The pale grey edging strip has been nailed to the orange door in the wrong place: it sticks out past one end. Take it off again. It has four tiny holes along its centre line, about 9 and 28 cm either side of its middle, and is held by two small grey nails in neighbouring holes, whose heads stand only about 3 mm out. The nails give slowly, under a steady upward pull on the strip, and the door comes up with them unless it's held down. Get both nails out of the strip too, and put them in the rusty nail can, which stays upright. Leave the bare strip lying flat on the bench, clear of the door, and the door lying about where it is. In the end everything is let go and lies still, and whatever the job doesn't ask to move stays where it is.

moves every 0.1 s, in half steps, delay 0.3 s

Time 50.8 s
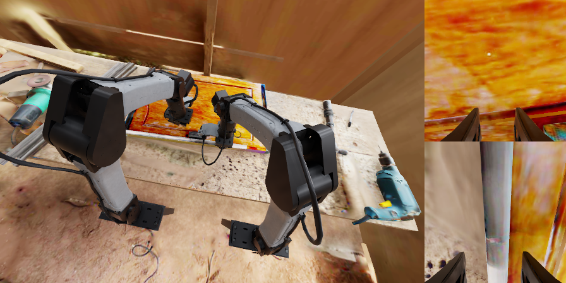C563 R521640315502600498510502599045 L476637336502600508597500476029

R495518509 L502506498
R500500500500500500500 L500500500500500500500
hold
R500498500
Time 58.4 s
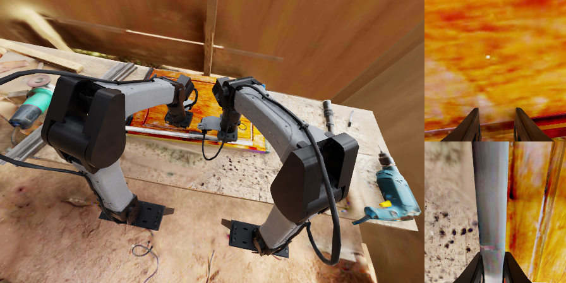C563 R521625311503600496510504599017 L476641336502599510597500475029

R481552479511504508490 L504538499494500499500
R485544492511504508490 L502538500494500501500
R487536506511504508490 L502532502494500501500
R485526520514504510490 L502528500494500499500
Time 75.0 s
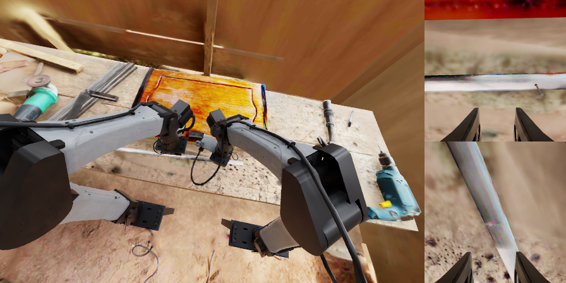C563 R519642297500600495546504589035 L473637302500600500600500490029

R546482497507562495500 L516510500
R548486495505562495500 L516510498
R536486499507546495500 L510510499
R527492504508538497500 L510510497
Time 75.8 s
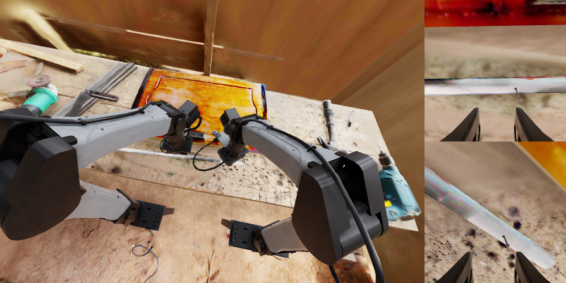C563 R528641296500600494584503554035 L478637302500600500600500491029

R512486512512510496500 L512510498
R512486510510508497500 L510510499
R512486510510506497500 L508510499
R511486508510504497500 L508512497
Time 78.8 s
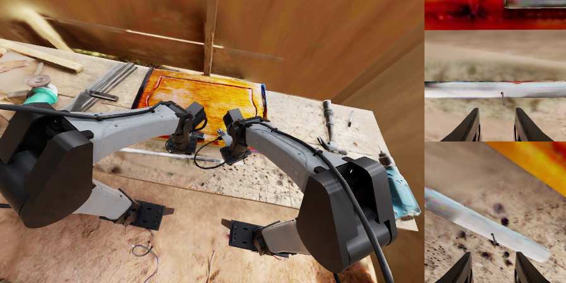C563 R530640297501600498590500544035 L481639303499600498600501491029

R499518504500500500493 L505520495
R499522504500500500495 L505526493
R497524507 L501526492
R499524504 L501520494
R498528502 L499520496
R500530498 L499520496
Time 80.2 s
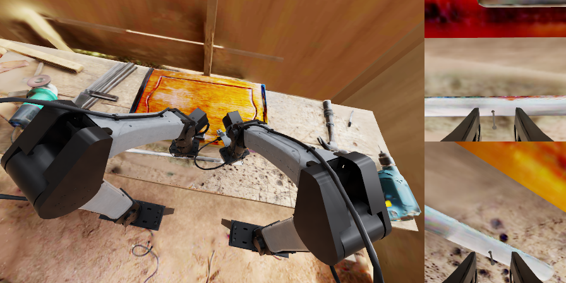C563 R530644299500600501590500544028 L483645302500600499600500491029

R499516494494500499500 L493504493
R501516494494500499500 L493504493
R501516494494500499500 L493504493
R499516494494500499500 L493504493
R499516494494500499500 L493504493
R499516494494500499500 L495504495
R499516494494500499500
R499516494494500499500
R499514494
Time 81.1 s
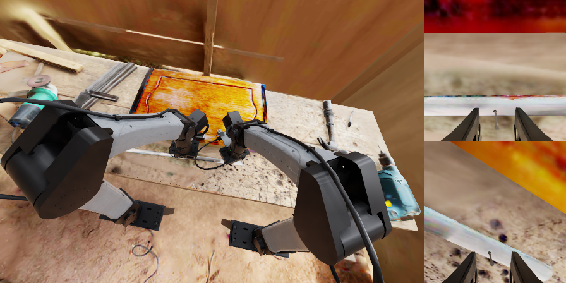C563 R530644299500600501590500544028 L483646301499600499600501491029

R499508496
hold
hold
hold
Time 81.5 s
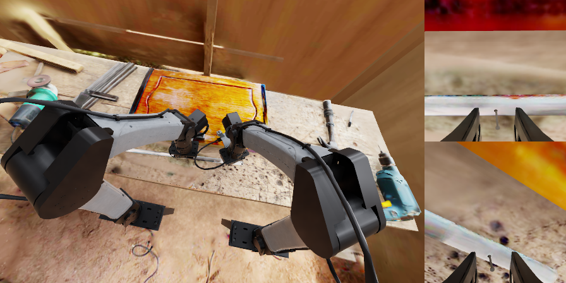C563 R530646298501600499590500544028 L483646301499600498600501491029

R498500498500498500472 L500498500500500500472
R498500498500498500472 L500498502500500500472
R498500498500498500490 L500498500500500500490
hold
hold
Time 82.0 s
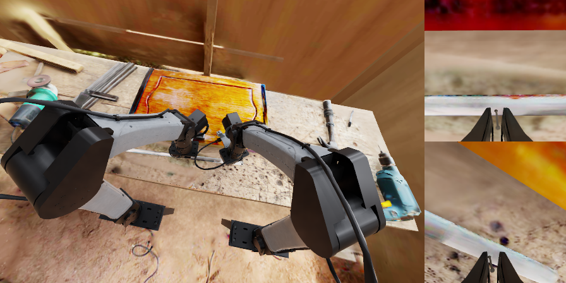C563 R530646298501600499590500544006 L483646301499600498600501491006

hold
R502494500
R502488500
R502480500
R500470500
R500454500
R500438502
R512416500502508500498
R524402501506514499498
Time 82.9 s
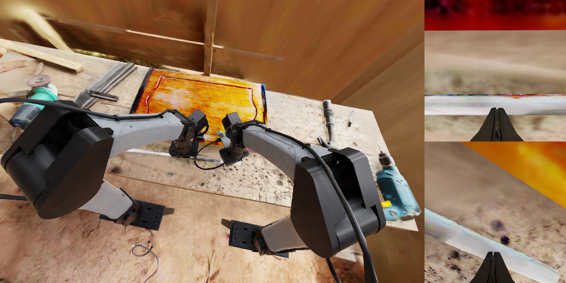C563 R530646298501600498590500544002 L483646301499600498600501491002

R548402497506520499498
R566412493506524497498
R571426488504524497498
R577446487504524497498
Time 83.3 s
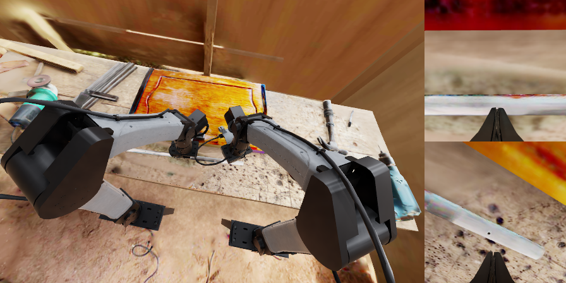C563 R532637298500600499591500541002 L483646301499600498600501491002

R581458488506522497498
R585468490508520497498
R587476487508518497498
R587482483506516497498
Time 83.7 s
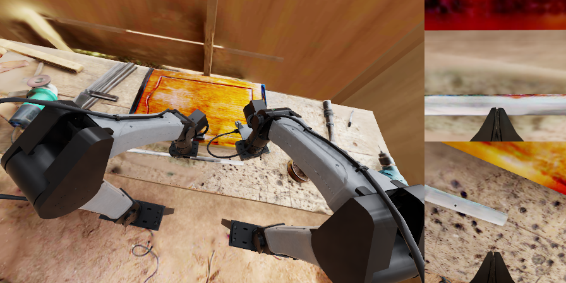C563 R543629297501600500596499527002 L483646301499600498600501491002

R587484485506516497498
R585484490508516497498
R586484492510516497498
R584484494510514497498
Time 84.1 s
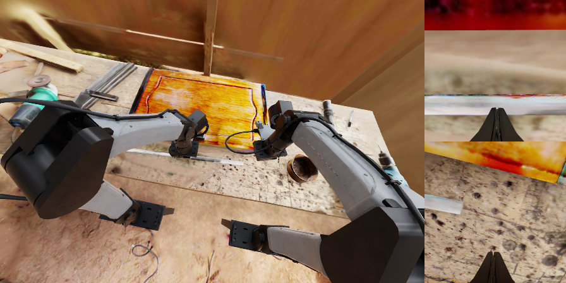C563 R558627296502600502599497513002 L483646301499600498600501491002

R586484496511514494498
R587484498511514494498
R587484500511516494498
R589484501511516494498 L503498504
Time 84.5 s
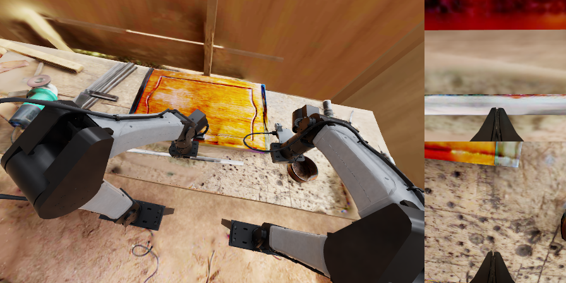C563 R573627293503600502600497500002 L483646301499600498600501491002

R592484505511516494498 L503498504
R592484509511516494498 L503500504
R590496509511516494498 L503500504
R588508509511516494498 L503498504
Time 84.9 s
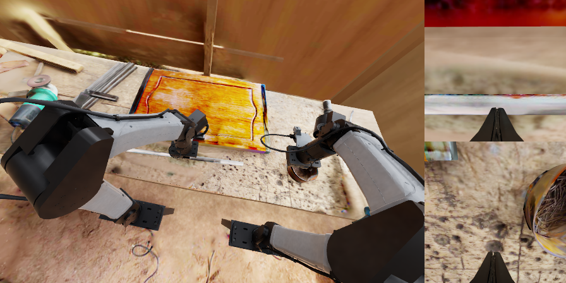C563 R587626290505600504599495487002 L483646301499600498600501491002

R582514510509514495498 L503498504
R559506516509508495498 L503500504
R541510520511504494498 L503500504
R529516520511502494498 L503498504
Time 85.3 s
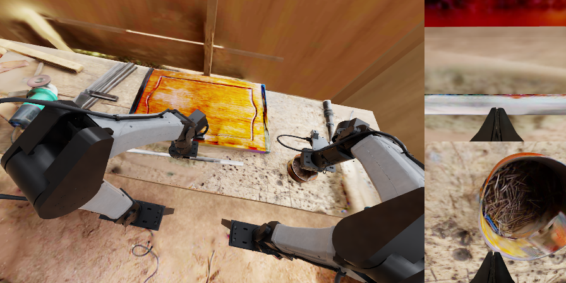C563 R602629288507600505596494474002 L483646301499600498600501491002

R525524517510502497498 L503498504
R518532510506502499498 L503498504
R515528508 L503500504
R512520510 L503500504
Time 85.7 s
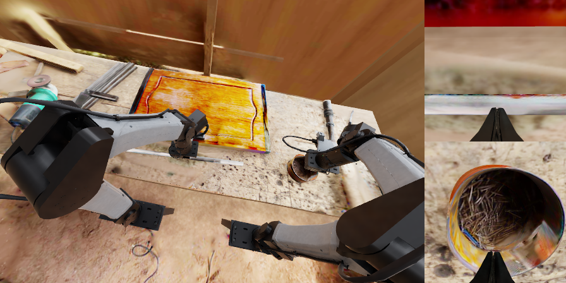C563 R607632289509599507596493471002 L483646301499600498600501491002

R510516511506500499498 L503498504
R506514511 L503498504
R503516510 L503500504
R503518508 L503500504
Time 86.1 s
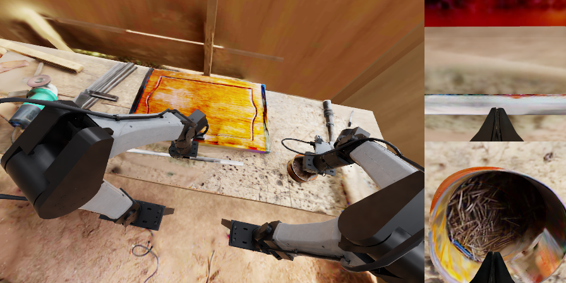C563 R608637289510599507595493470002 L483646301499600498600501491002

R503512508 L503500504
R503506508 L503500504
R503500508 L503500504
R503500508 L503500504
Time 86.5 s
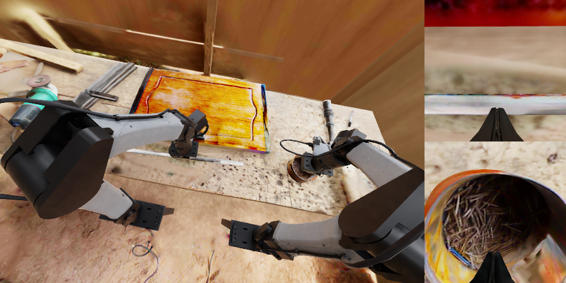C563 R609639289510599508595493470002 L482646301499600498600501491002

R501500506 L503500504
R501500506 L503500504
R501500506
R501500506
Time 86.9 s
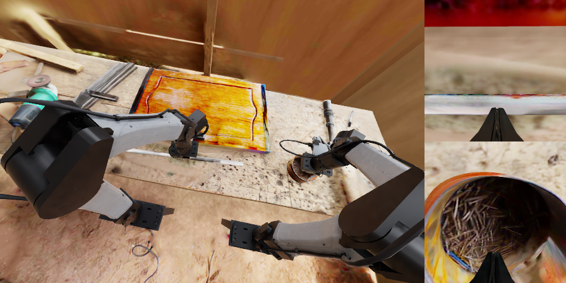C563 R609640289510599508595493470002 L483646301499600498600501491002

R501500506
R501500504
R501500504
R501500504
R501500504
R501500504
R499498504
R499498504
R501498504
R501498504
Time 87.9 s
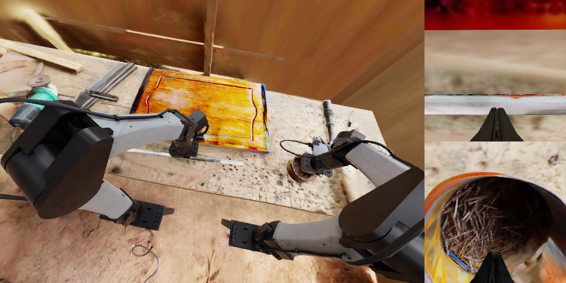C563 R609640289510599509595493470001 L483646301499600498600501491002

R501498504
R501498504
R501498504
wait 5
R502496502500500500527 L498494500
R502496502500500500527 L498488500
R502474502500500498518 L498478500
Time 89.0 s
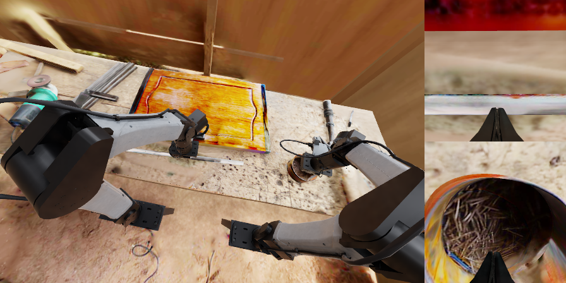C563 R609640289509599509595494470001 L483646301499600498600501491002

R503450504 L497470496
R503422504504506497500 L495460495
R502404500504514497500 L493454491
R497414494504514497500 L490462489
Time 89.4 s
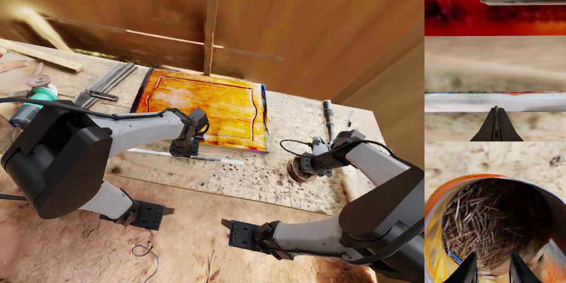C563 R609640290509599509595494470027 L484645302500600499600500491002

R496408484505528495500 L504448485502510500499
R496406474505538495500 L518430485505518495499
R502410461505544495500 L542426484511524492499
R510416454507542493500 L558432483513526490499
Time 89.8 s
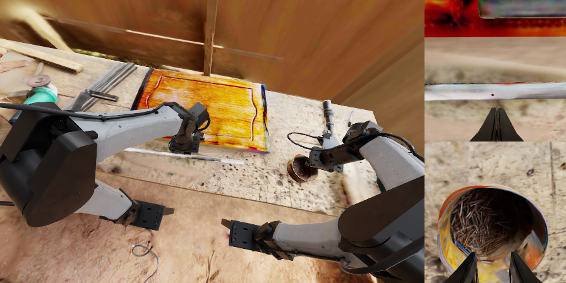C563 R610629292511599511594493466027 L484638303501600500600499491002

R514430445505542493500 L564448481511528490499
R512452454503532495500 L540470484505520495499
R513460454503530493500 L547482487507518495499
R517464449505530491500 L561492487509520495499
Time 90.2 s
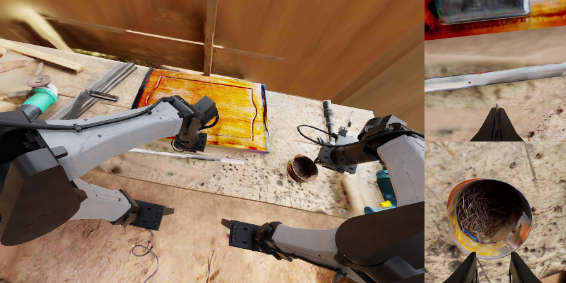C563 R611618288514598513587495450027 L493628302507599507598494480002

R521462438505534491500 L581496486513524490499
R517470447503528492500 L568502494511518492499
R514478443503528493500 L569506500511516492499
R512484442501528494500 L575506503513518490499
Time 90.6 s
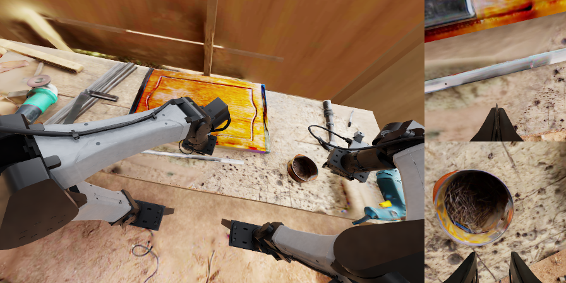C563 R614613281517598514577495437027 L504624299513599511594491467002

R517482433503532493500 L591504501516522488499
R513480448503526493500 L573502502515518490499
R513480450503526493500 L575502503515520490499
R512480446505528493500 L581502504516520488499
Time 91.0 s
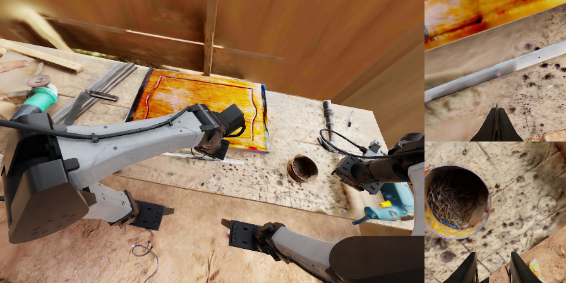C563 R617611273520597513568496427027 L515624298519597515590489458002

R515480437505532493500 L595504500518524487499
R511480448505526493500 L577504501515520490499
R511480452505526493500 L577502503514522488499
R511482450505526493500 L581500504516522488499
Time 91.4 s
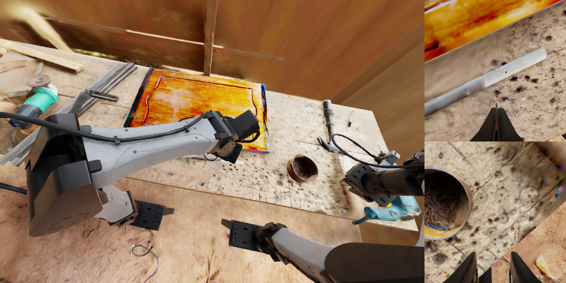C563 R620609265523596512557496418027 L527624297526595519585487449002

R514482441505532493500 L595500502518526485499
R510482454505524493500 L581502498516522488499
R506482461505522493500 L581502498516522488499
R507484463505522493500 L583502500518522487499
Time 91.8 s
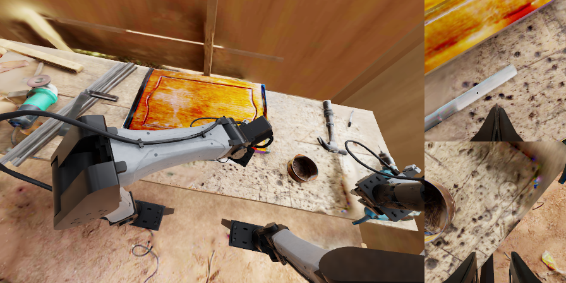C563 R623607257527596510546497411027 L538624297533592522579486440002

R508484458505524493500 L599500500520526485499
R505484467505520493500 L583502498516522488499
R501486482503512493500 L583500500516522488499
R499488492503506495500 L585500500516522488499
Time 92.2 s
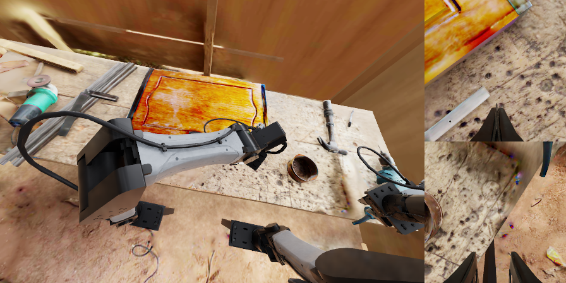C563 R625606251529595509536498407027 L550625296541588524571486431002

R497490496503504495500 L599498500520526485499
R497490496503504495500 L580502496516522488499
R497490494501504496500 L580504494516522488499
R497490494501504494500 L586502496516524488499
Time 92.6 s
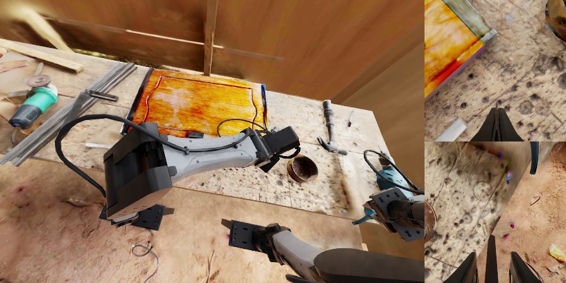C563 R626605249530595509533498406027 L561625295547585525564487424002

R497490494501504494500 L602500495520526483499
R497490494501504494500 L582502494516522486499
R497488494501504494500 L579504491516524488499
R499488494501504494500 L586500492516526486499
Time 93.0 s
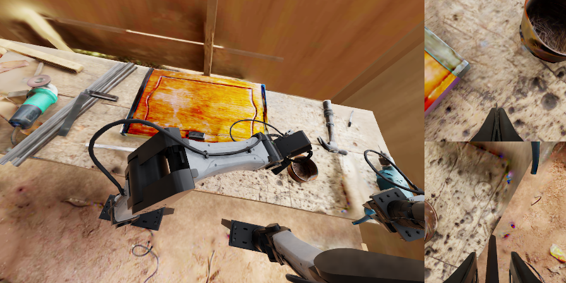C563 R626605249530595509533499406027 L573625295554580525555489417002

R499490496501504496500 L604498491518528483499
R501494496 L583502488514524486499
R501494496 L581510484514526488499
R501494496 L583516484514528488499
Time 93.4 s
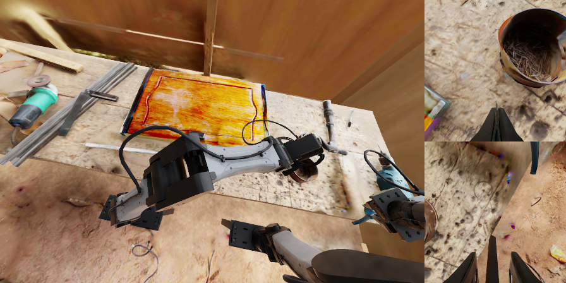C563 R625605249530595509533499406027 L585625295561575526547493412002

R501494496 L597516486516530486499
R501494496 L577518485512526488499
R500494498 L556534484509520493499
R500494498 L540544484507514495499
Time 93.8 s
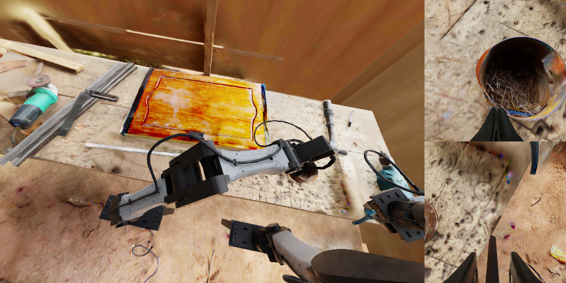C563 R625605249531595509533499405027 L597625294568570524537496407002

R500494498 L538546486505512493499
L536544487505510493499
L533536489503510493499
L529526492503508493499
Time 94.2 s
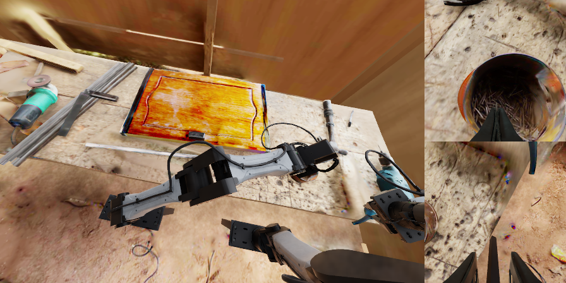C563 R625605249531595509532499405027 L605630293571567522530499405002

L523520493503508492499
L517520491503508493499
L515526490503508493499
L511536490501506496499
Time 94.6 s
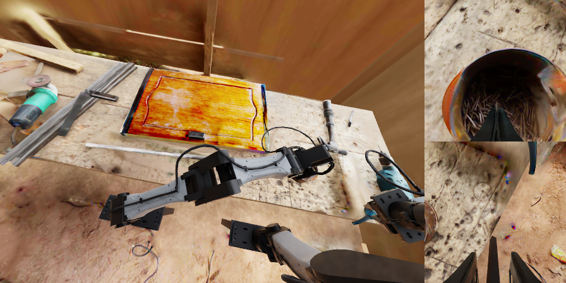C563 R625604249531595509531499405027 L607635293571567521529500404002

L508542489500506498499
L506540489500506500499
L506536489500506500499
L506534489500506500499
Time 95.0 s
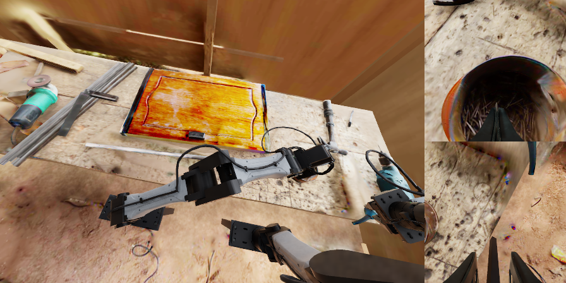C563 R625604249532594509531499405027 L609635293573565522528500404002

L506532489500506500499
L506532489500506500499
L506532489500506500499
L506532489500506500499
L506532489500506500499
L505528489
L501520492
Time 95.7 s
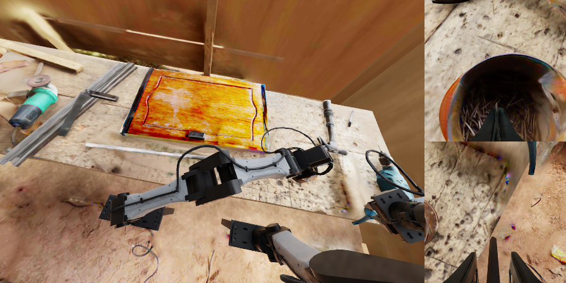C563 R625604249532594509531499405027 L609636293573565522528500404002

L501508494
L502496500
L500496500
hold
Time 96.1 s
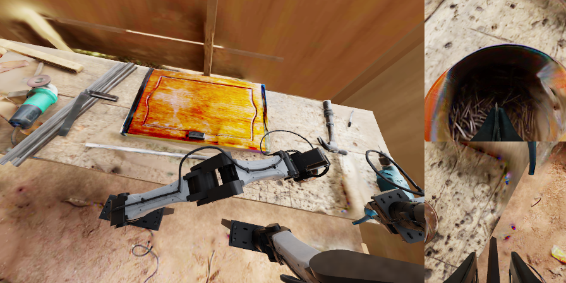C563 R625604249532594509531499405027 L609640292573565520526500403002

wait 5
L500496502
hold
L498496502
hold
hold
hold
L498496502500500500527
L500496500500500500527
L498474502500500500518
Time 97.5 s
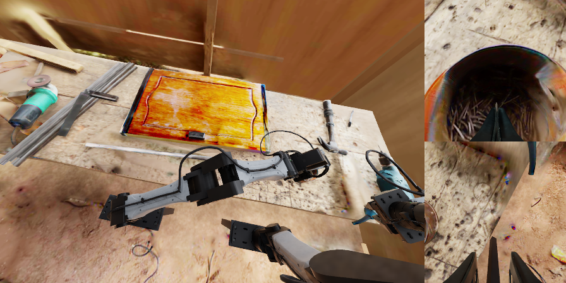C563 R625604249532594509531499405027 L610640291574565520526500403002

L495454505
L482418503
L472382500
L455352496
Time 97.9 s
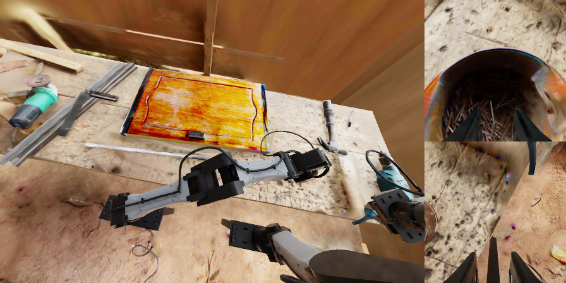C563 R625604249532594509531499405027 L610640291574564519525500403027

L464364499503498493500
L455366496503498493500
L455392494
L447414494
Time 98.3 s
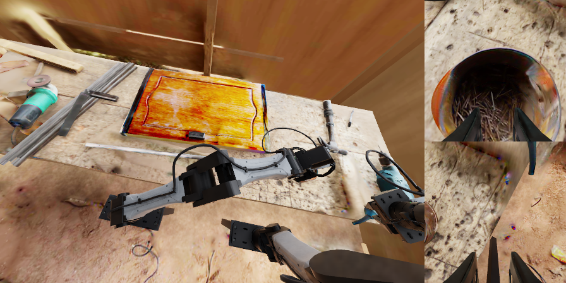C563 R625604249532594509531499405027 L606631290572567518524500403028

L461430498
L478442503
L488454504
L491466505
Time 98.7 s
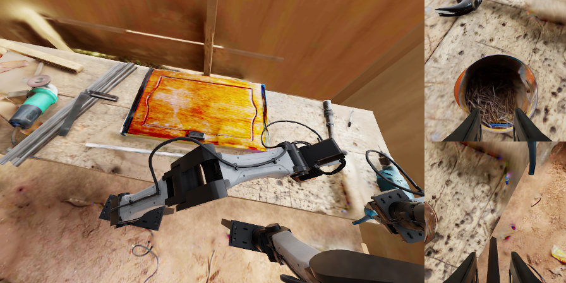C563 R625604249532594509531499405027 L599618288573566518524500403028

L491466505
L493464505
L493462505
L493462505
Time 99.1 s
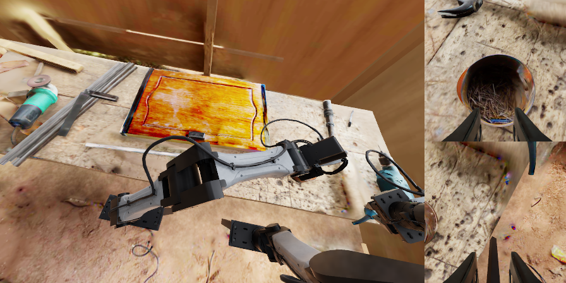C563 R625604249532594509531499405027 L599617288573566518524500403028

L493462505
L493462505
L493462505
L495462505
L495464505
L495464505
L497464505
L496464503
L496464503
L497464505
L495464505
L497464505
L496464503
L496464503
L497464505
L497464505
L497464505
L497464505
L497462505
L496466503
L498472502
L500482502
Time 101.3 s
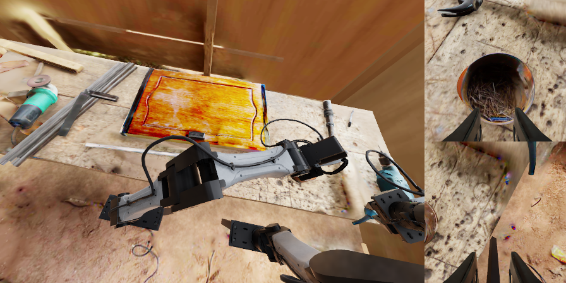C563 R625604249532594509531499405027 L598616288573566518524500403028

L500490502
L500492502
L500492502
L500492502
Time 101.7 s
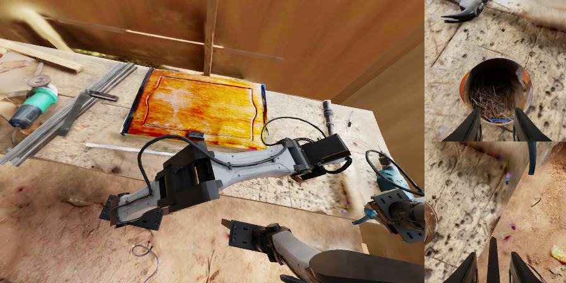C563 R625604249532594509531499405027 L598613287574565518524500403028

L500492502
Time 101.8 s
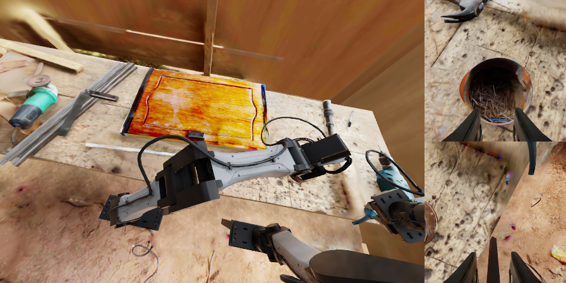C563 R625604249532594509531499405027 L598613287574565518524500403028

done
